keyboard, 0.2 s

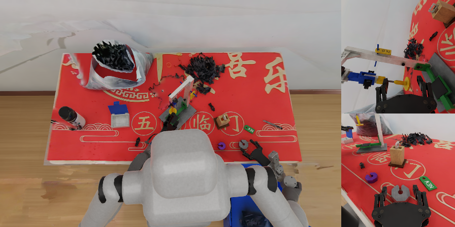R 407 1157 204, -61 21 76, 78 -1 63, 65. L 20 1027 315, 56 9 83, 25 93 -26, 71. Camera 1200, 0 95 32, 100 0 0

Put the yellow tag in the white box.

L> d26 r17 w22 i6 e2 j6
